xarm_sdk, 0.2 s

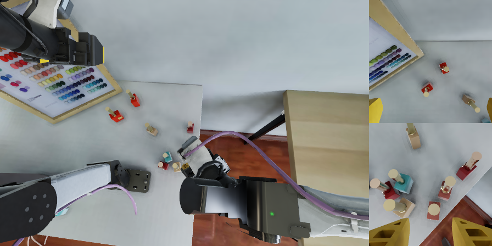R 77 -13 130, 46 49 -74, 71 -70 -1, 35. L 273 274 302, 44 1 -90, 0 -100 -1, 93. Camera 29 -21 606, 31 9 -95, 10 -99 -6
right.set_servo_cartesian([76.9, -13.4, 130.4, -179.1, -42.2, 44.8])
right.set_gripper_position(318)
left.set_servo_cartesian([273.0, 273.8, 302.3, -179.7, -26.3, 0.1])
left.set_gripper_position(850)

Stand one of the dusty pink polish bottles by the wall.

right.set_servo_cartesian([77.4, -7.6, 129.0, -179.6, -44.5, 44.6])
right.set_gripper_position(311)
